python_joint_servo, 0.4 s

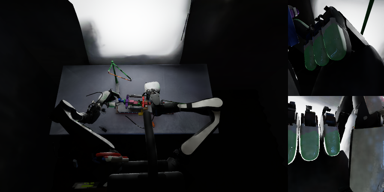R joints -11 -74 33 109 78 -147, 382 -27 183, 6 54 -84, -100 9 -2, 0, tips 31 78 64, 35 55 70, 15 70 -3, 30 67 -19, 44 66 -31. L joints 72 -57 59 -17 -76 11, 384 154 128, 4 -91 -41, 99 -3 15, 13, tips 8 -93 84, 7 -53 87, 16 -80 19, 36 -79 13, 54 -79 7. Camera -132 25 1203, 46 -3 -89, -1 -100 2
right.servo_j([-0.197, -1.298, 0.581, 1.899, 1.359, -2.566])
right.gripper.move(0.000)
right.move_thumb(0.031, 0.078, 0.064)
right.move_index(0.035, 0.055, 0.070)
right.move_middle(0.015, 0.070, -0.003)
right.move_ring(0.030, 0.067, -0.019)
right.move_little(0.044, 0.066, -0.031)
left.servo_j([1.254, -0.998, 1.033, -0.291, -1.330, 0.185])
left.gripper.move(0.013)
left.move_thumb(0.008, -0.093, 0.084)
left.move_index(0.007, -0.053, 0.087)
left.move_middle(0.016, -0.080, 0.019)
left.move_ring(0.036, -0.079, 0.013)
left.move_little(0.054, -0.079, 0.007)

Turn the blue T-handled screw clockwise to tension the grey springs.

right.move_index(0.035, 0.054, 0.070)
left.servo_j([1.292, -1.039, 0.956, -0.319, -1.573, 0.581])
left.gripper.move(0.000)
left.move_index(0.007, -0.052, 0.087)
